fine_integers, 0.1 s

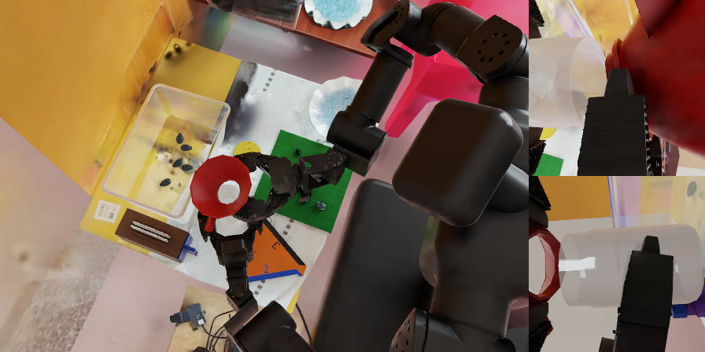R 443 28 207, 85 51 -7, -51 86 5, 73. L 442 6 109, 45 -87 -21, -89 -46 0, 71. Camera 252 300 1317, 10 -29 -95, -95 -32 0
44286,2779,20681,-4022,16086,4539,7305,44194,627,10923,17409,-10632,14078,7094

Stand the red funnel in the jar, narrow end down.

44359,3476,20910,-4475,15867,4316,3230,44181,614,10912,17422,-10629,14080,2925
